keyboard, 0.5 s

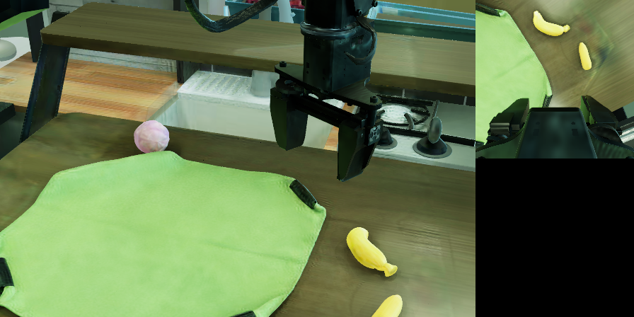R 64 255 466, 2 100 0, 65 -2 -76, 56. Camera 404, 0 49 87, 100 0 0

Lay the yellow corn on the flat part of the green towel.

> d43 f48 s23 i1 q9
